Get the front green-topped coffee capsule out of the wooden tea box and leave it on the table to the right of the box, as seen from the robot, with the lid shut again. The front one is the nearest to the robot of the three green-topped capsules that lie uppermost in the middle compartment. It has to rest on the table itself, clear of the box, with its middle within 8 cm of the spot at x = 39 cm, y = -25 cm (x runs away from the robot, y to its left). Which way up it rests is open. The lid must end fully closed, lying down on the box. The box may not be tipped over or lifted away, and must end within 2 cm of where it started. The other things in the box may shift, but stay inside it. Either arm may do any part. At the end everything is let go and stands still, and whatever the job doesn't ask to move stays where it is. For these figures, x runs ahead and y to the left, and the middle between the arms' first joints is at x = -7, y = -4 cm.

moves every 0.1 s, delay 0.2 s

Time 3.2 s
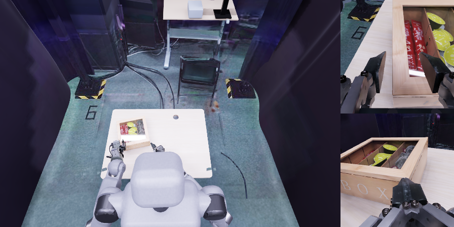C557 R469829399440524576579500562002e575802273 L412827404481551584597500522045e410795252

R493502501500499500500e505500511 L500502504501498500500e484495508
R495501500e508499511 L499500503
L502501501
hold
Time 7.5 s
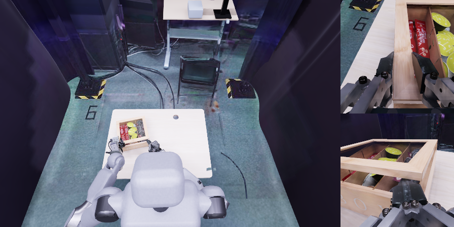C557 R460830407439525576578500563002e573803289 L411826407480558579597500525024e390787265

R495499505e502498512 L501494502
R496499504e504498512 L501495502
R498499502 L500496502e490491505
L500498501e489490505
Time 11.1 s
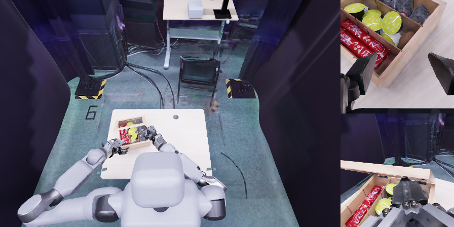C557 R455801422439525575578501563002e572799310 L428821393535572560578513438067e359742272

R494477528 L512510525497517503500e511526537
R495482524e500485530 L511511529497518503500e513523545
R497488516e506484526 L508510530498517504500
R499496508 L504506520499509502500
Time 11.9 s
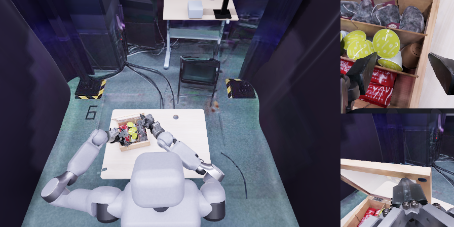C557 R451789435439524576578500563002e570791326 L435828408549579536545512412067e367758296

R502502500 L501505510499506501500
R501502500 L501505508499506502500
L500504508499505501500
Re509490510 L500503507499505501500
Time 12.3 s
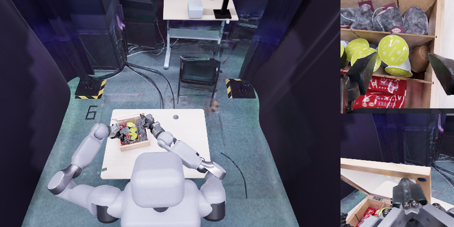C557 R451789435439524575578499563002e572789328 L436830412551581529535511407067e370760305

Re510489511 L500503506499504501500
L502503506499504501500
L501504506499505501500
L501503505500504501500
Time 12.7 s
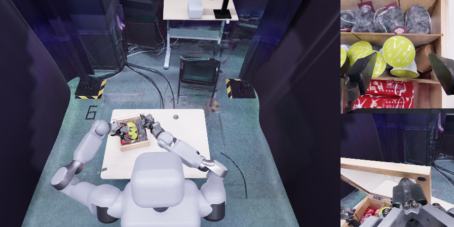C557 R451789435439524575578499563002e574787330 L436831415552582525529510405067e373760310

L500501503
Re505494506
Re504495505
hold
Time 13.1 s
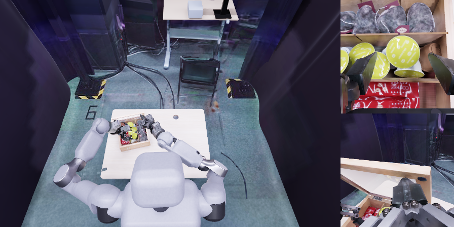C557 R451789435439524575578500563002e574787331 L436832416552583523525511404067e374760313

hold
hold
hold
hold
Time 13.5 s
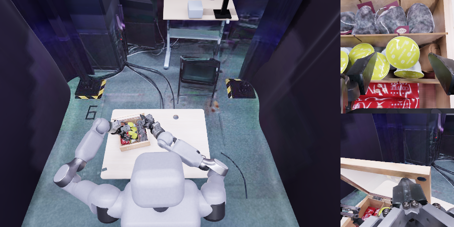C557 R451789435439524575578500563002e575786332 L436832416552583522525510404067e374761313

L504510502
L509521505
L510524504
L507522502
L504515501
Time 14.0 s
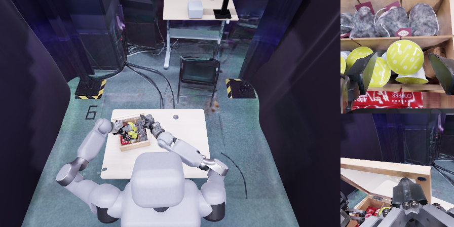C557 R451789435439524575578500563002e575786332 L440837418552583522524511404067e377763315

L503511500
L501506500499500500466
L499503500499500500466
L499501500500500500475
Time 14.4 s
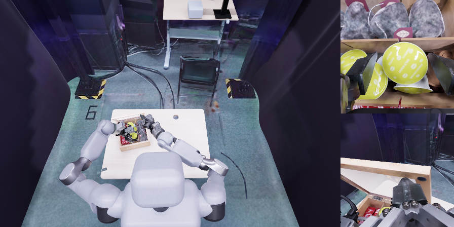C557 R451790435439524575578500563002e575786332 L441841418552583522524510404064e379765316

L499500500500499500483
L499500500500499500483
L499500500500500500483
L497489499
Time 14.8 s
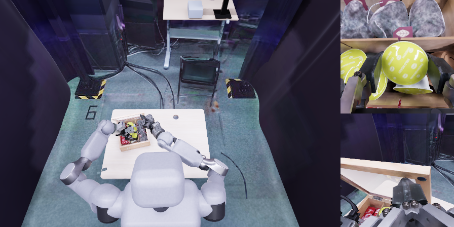C557 R451790435439524575578500563002e575786332 L441842418552583522525510404051e379764316

L495478498
L492460492
L492450485
L495466490
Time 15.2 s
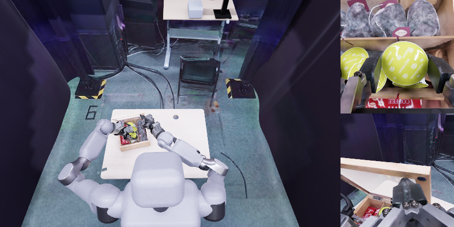C557 R451790435439524575578500563002e575786332 L439837417552583521525509404051e377763315

L501487498e498501495
L503499499e502505498
hold
hold
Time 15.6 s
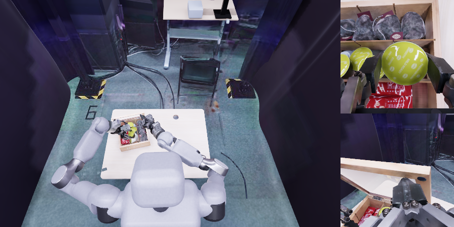C557 R451790435439524575578500563002e575786332 L437826414552583522524510404051e373759311

hold
R501502496 L503499485501502501490
R501505492 L506498470501504502490
R500506491 L505498473501503501490
R501510487 L506498473501503501490
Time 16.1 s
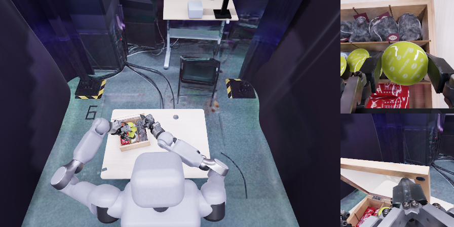C557 R452790434439524576578500563002e575786331 L438826410551583521523511403051e372759309

R503512483 L505499468501503502490
R503515481 L506498467501504502490
R503520477 L507498467501504502490
R504525474e512505483 L507499466502504502490
